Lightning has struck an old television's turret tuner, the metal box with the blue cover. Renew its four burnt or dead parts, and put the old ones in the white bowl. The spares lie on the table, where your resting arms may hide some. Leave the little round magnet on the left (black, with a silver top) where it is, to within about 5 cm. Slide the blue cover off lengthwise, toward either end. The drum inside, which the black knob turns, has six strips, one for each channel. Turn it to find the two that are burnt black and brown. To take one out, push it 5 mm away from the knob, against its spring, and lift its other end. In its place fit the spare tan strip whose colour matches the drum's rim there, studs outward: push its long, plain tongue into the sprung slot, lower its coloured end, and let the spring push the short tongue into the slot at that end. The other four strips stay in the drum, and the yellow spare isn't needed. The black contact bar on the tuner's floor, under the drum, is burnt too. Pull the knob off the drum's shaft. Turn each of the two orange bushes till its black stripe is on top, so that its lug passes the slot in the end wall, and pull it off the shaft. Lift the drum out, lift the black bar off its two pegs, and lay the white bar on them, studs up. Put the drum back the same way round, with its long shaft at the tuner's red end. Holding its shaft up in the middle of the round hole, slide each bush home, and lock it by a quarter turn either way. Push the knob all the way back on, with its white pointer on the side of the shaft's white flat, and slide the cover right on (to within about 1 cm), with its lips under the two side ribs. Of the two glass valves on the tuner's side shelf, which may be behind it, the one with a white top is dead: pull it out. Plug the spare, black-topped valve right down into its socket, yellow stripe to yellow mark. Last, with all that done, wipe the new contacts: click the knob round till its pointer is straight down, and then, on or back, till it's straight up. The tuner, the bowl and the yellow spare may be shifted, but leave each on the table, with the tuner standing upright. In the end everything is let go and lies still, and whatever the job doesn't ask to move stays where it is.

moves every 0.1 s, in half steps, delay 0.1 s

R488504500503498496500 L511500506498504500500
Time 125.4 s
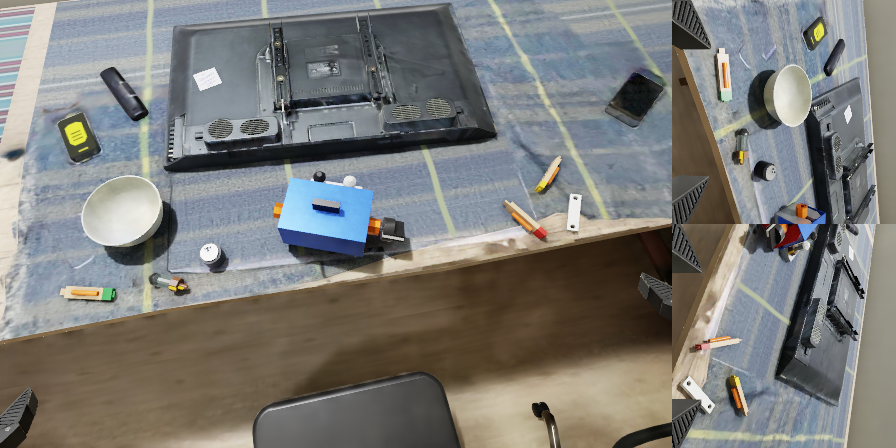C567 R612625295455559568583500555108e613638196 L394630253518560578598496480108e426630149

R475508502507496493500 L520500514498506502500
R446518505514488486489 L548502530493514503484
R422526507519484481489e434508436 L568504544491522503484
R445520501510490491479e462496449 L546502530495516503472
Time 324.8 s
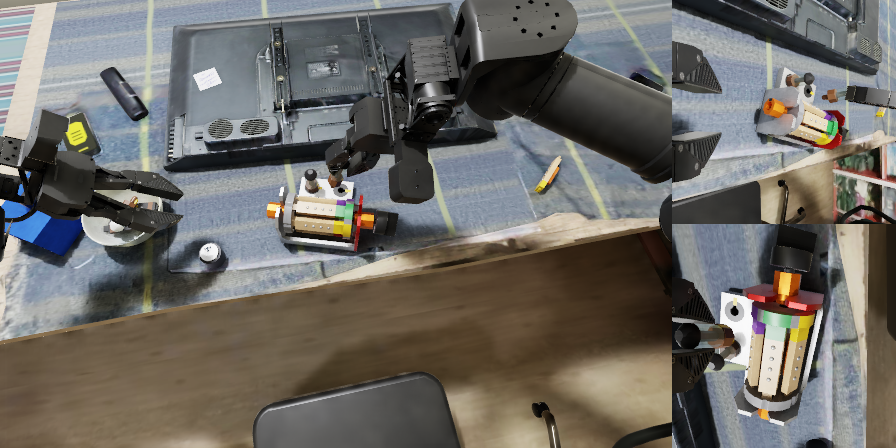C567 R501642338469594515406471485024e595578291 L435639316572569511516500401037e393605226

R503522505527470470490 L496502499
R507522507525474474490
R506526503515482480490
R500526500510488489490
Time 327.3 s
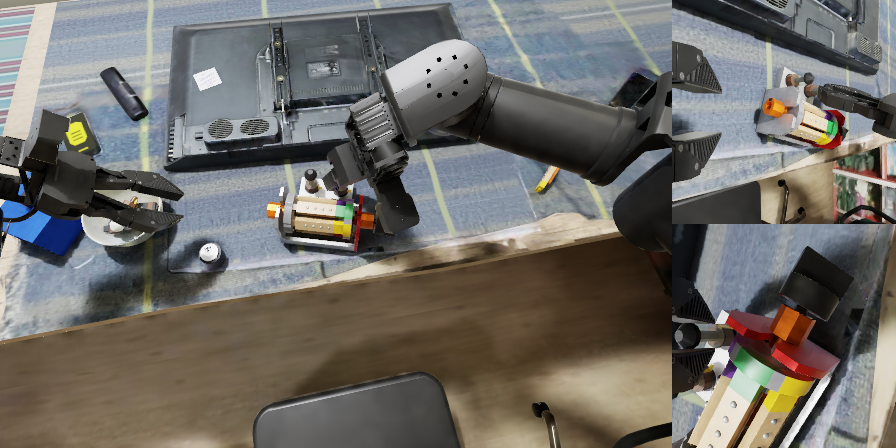C567 R502657340486594531409500458024e585581293 L435639316571569511516500401037e393603226

hold
R500504500
R500508500
R500508500
R500508500
R500506500500500500514
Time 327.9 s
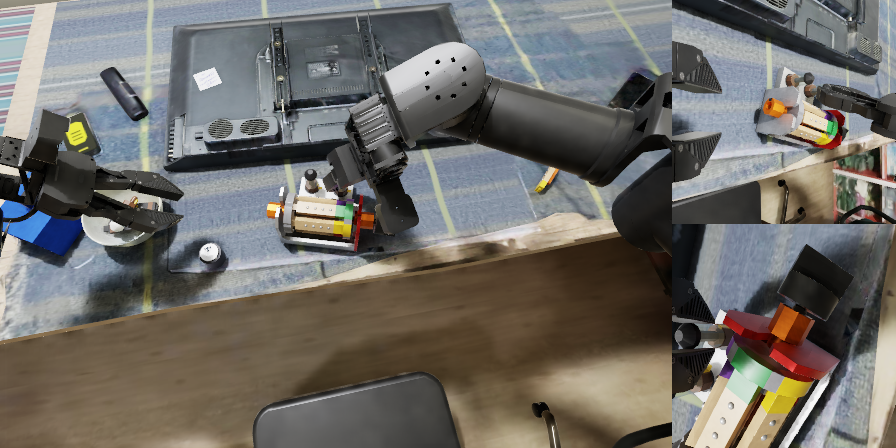C567 R502658340486594531409500458024e585581293 L435639316571569511516500401037e393603226

R500504500500500500509
R500504498500500500507
hold
hold
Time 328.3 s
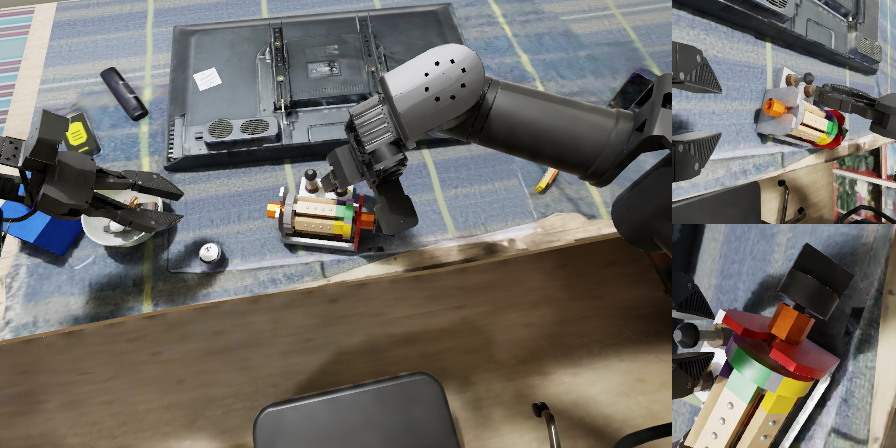C567 R502658340486594531409500458031e585581293 L435639316571569511516500401037e392603226

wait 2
R500482500 L488500500500496502500
R500462500 L477500502499490504500
R502450500498504502500 L452500506495480505500
R506450501495508503500 L434498509495474505500
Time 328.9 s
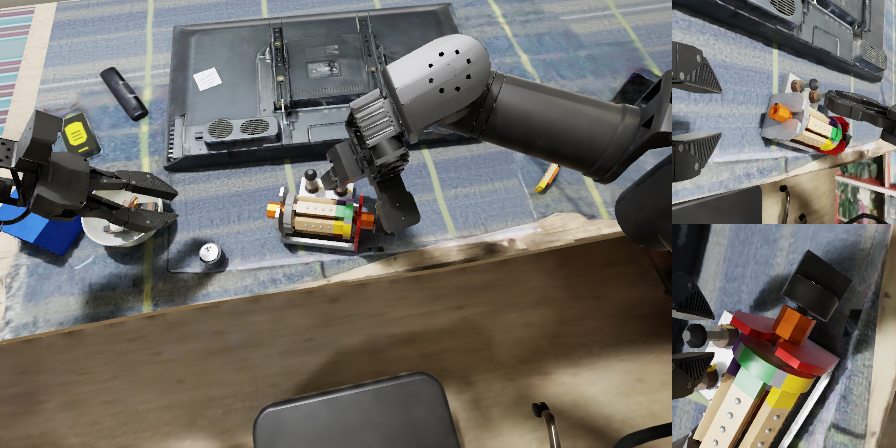C567 R502654340486594530409500459031e585579293 L431639316569571514521499402037e391602224

R520458499486522510500 L411496513495464507500
R533464497477536514500 L398496513492460509500
R545472497473544516500 L396496513492460511500
R546476492468546519500e558524483 L398496515492460511500
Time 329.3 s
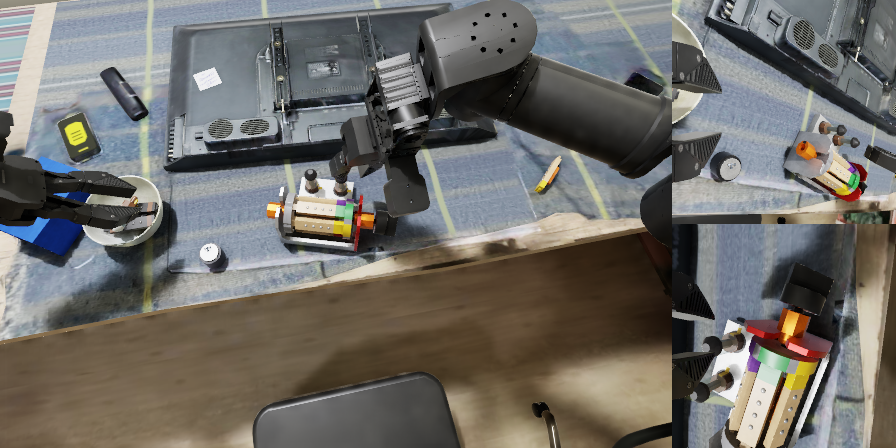C567 R507646339484596521403489478031e591578291 L413639319559576527546496411037e389598219

R548480490468546519500e562528480 L396494513492460509500
R546484492468546519500 L396494513492460509500
R544486489468546519500 L394496515492458511496
R548490492470546519500 L398496515492458509500
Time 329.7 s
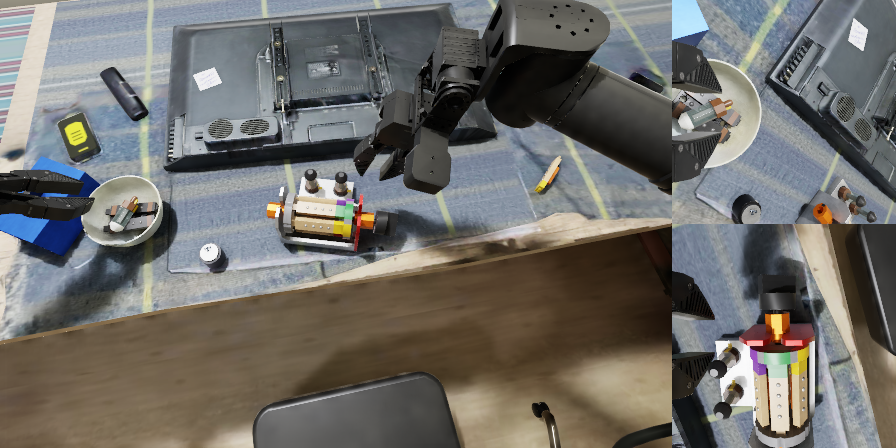C567 R516642337475597505405474516031e604582287 L391639321543582538570496429037e388595218

R548494490471544517500 L400496514492460509495
R548498490471542517500 L398496513492460509500
R546498492471542517500 L411496513495464507500e512500535
R548500492471544515500 L423498511495468507500e514500537
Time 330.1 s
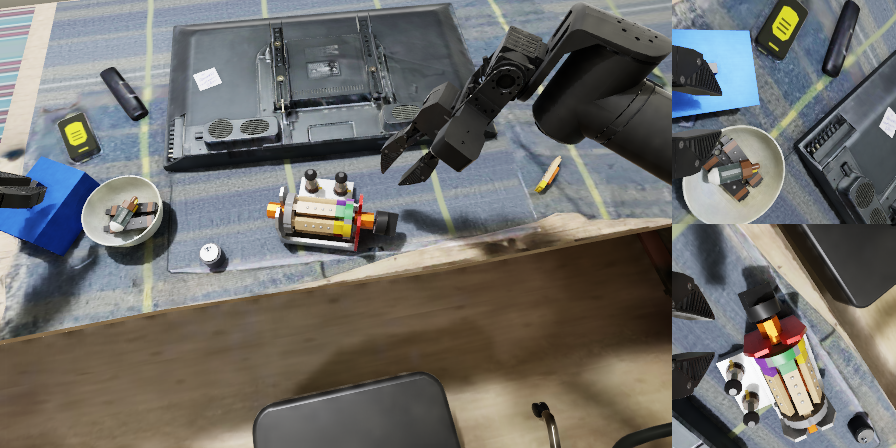C567 R526641335462592494420470552031e616584280 L369638324525587543588499452033e389593222

R546498492471542517500e550518458 L452498508495478503500
R546496490471542517500e548518455 L468496507498486502500
R548496490471544517500 L485500504
R548496490471542517500 L496500501
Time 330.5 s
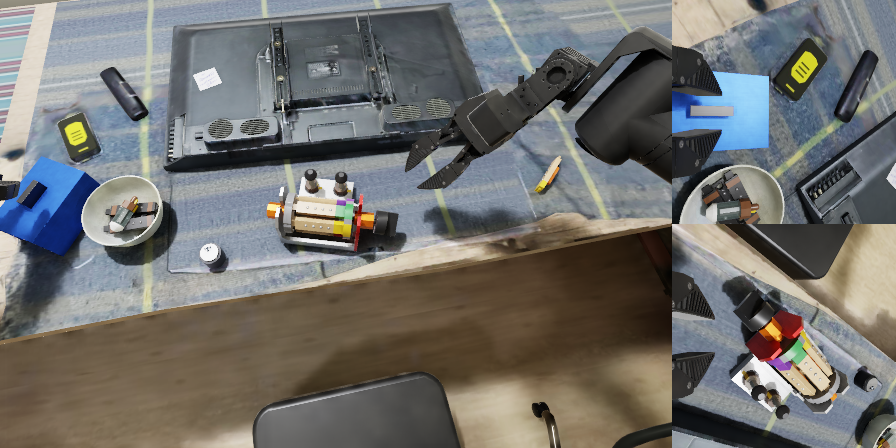C567 R535641333448585489445476580031e626586272 L360638326516588544594500465032e391592227

R548494492471542517500
R548494492471544517500
R544494493473538514500
R540494493476534512500
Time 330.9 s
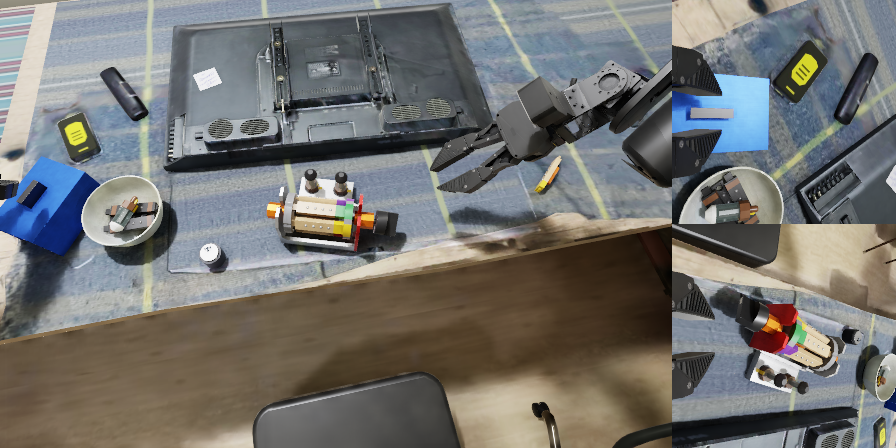C567 R545639331434574490475491596031e634585262 L359638326516588544594500466032e391592228

R525494496484524510500
R519498497491514505500
R505498497495504503500
hold
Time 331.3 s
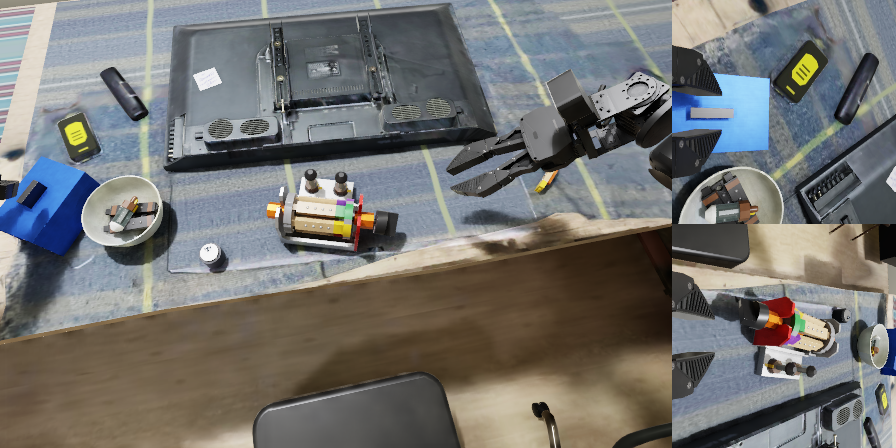C567 R550639330429570493491500600031e638584257 L359638326516588544594500466032e391592228

R498496502
R498496502
R498496502
R498496500
R496496499
R496496499
R498496502
R498496502
R498496502
R496496499
R496496499
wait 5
L502526502
L503550505
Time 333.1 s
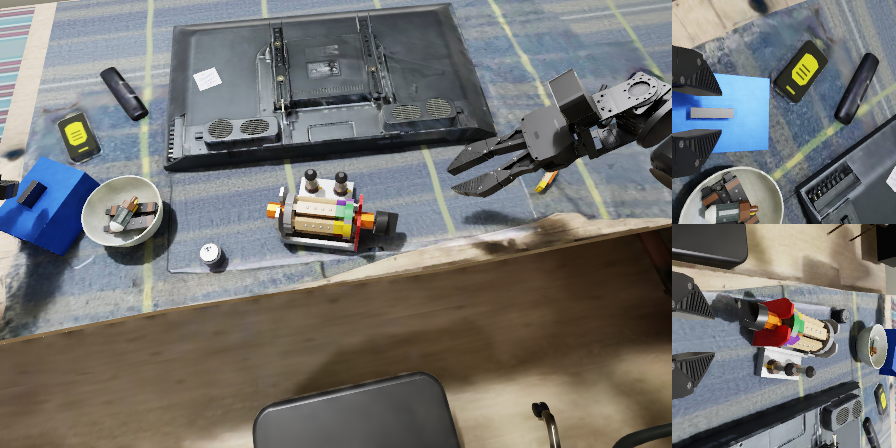C567 R550639330428569493491501600031e638584257 L359639326516588544594500466032e391593228

L504546503
L502528500
L500518500
L500518500
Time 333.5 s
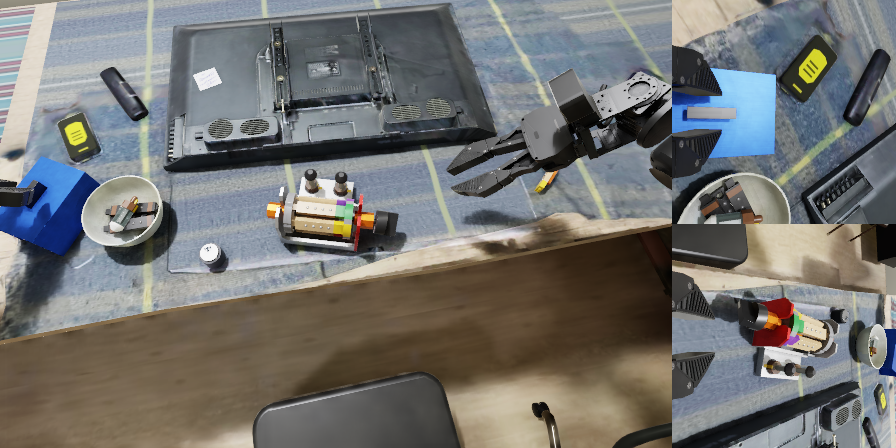C567 R550639330428569493490501600031e638584257 L360646326516589544594500466032e391595228

L500518500
L502518500
L502512500500502500467
L502504502500502500467
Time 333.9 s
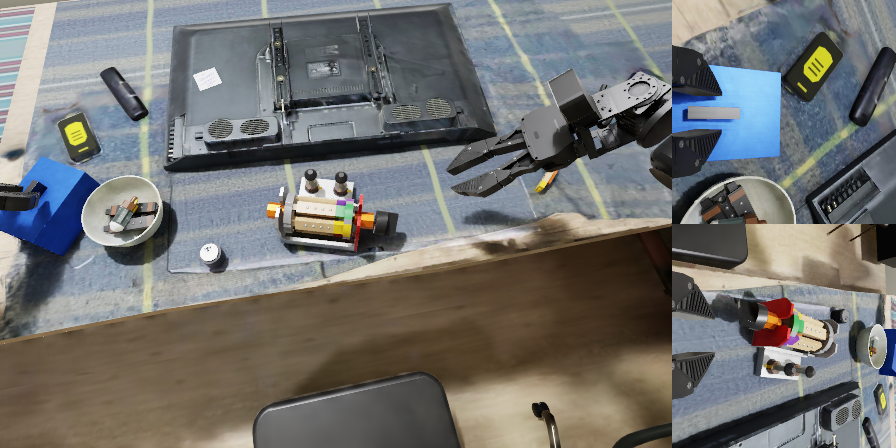C567 R550638330428569493490501600031e638584257 L360650326516589544594500466022e391597227

L500500500500500500477
L500500500502500500488
L500500500502500500488
L500500500500500500488
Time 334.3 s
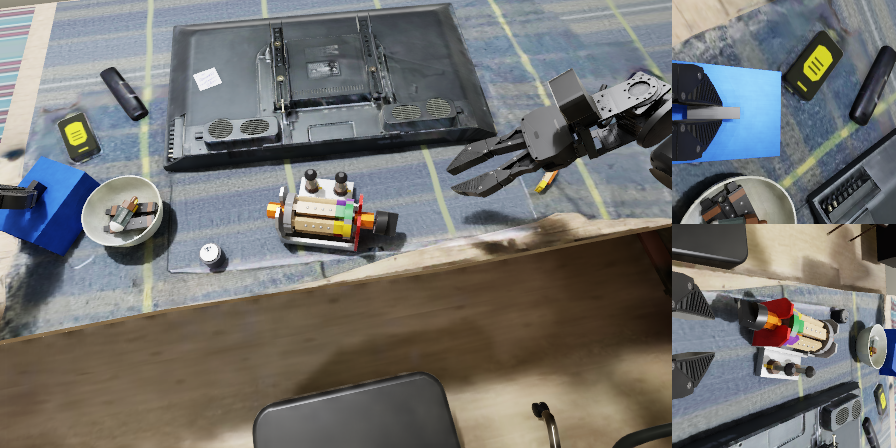C567 R550638330428569493490501600031e638584257 L360650326516588544594500466012e391597227

L500488502
L500474502
L500462502
L500458502
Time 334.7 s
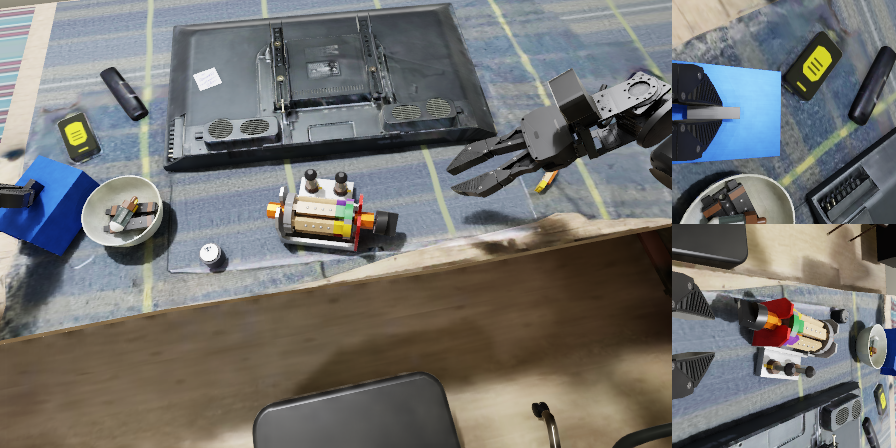C567 R550638330428569493490501600031e638584257 L360647326516589543594500466012e391596228

L498450502
L497440504
L508438503502504500490
L518444503502508500490
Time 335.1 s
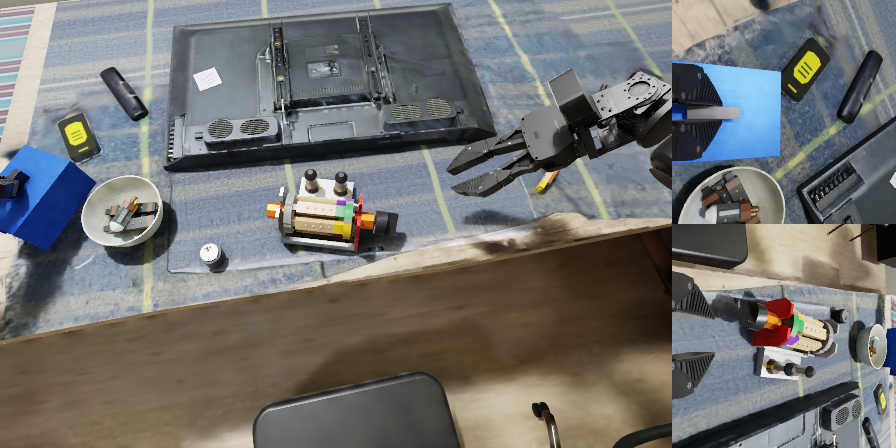C567 R550638330428569493490501600031e638584257 L360638326516589543594499465012e391592228

L538458502502516500490
L552470503502522500490
L570480504502528500490
L579486501502532500490
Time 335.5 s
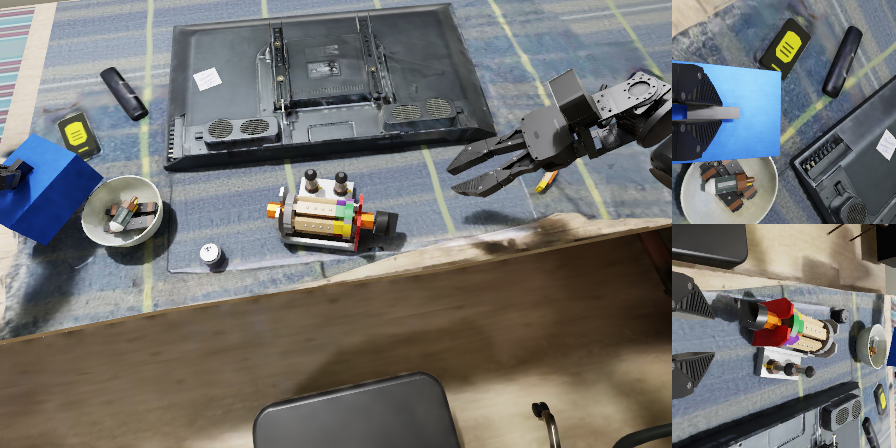C567 R550638330428569493490501600031e638584257 L369631326522589541589499454012e391590228

L581490499502534500490
L581492499502534502490
L583492500502534502490
L583492500500534500490
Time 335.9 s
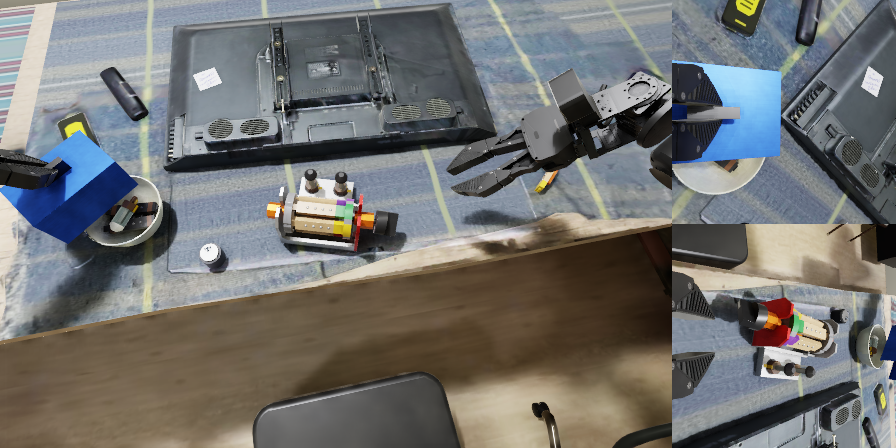C567 R550638330428569493490501600031e638584257 L386629326531588535575500434012e390591227

L583490500500534498490
L585488502502532500490
L583488502502532500490
L585488502502534500490
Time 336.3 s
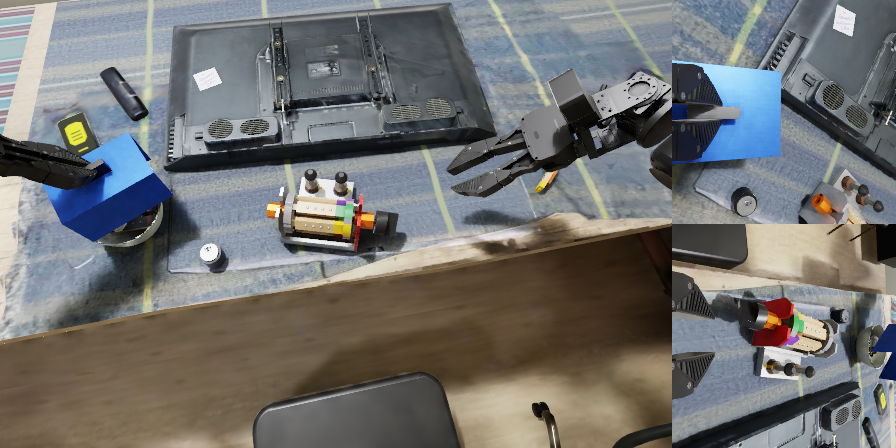C567 R550638330428569493490501600031e638584257 L403628326538589527558500418012e392592230

L583488502502534500490
L583488500502534500490
L583488500502534500490
L583488502500534498490
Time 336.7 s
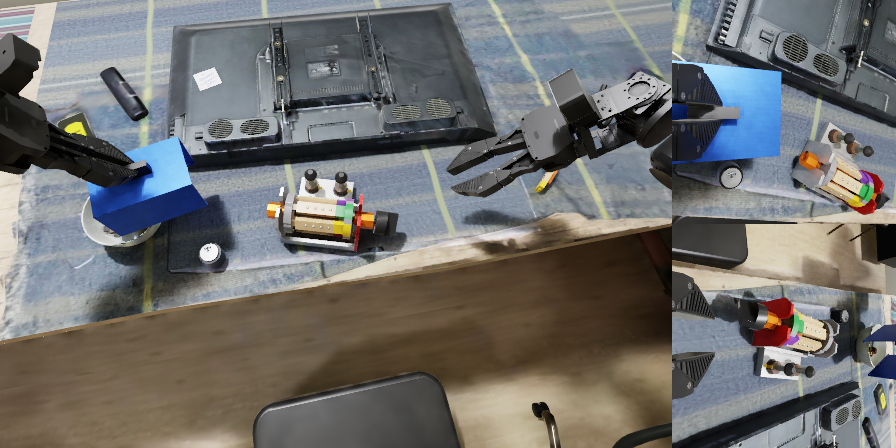C567 R550638330428569493490501600031e638584257 L420626326543589517536500407012e395592235

L583488502500534498490e517482531
L581490501502532500490e517478529
L577488501502532502490
L581488499500534500490
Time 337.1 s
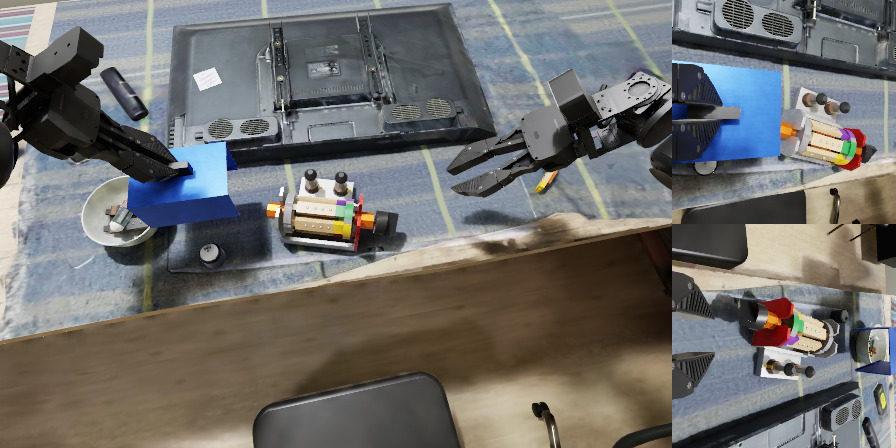C567 R550638330428569493490501600031e638584257 L437625326546588506513500401012e399590242

L573490502502528498490
L562490502502524498490
L543492499500518500490e513474518
L528492501500512500490e507468509
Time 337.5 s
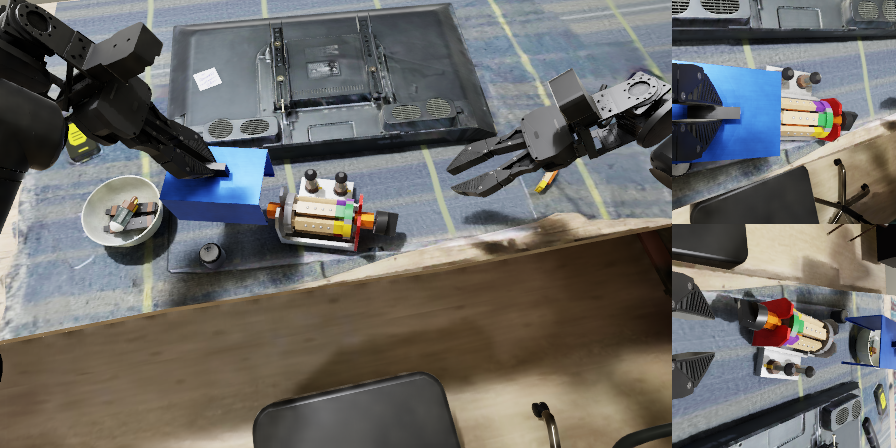C567 R550638330428569493490501600031e638584257 L452624325547588496493500400012e405590249

L506494503
L502498502
L502498500
L502496500
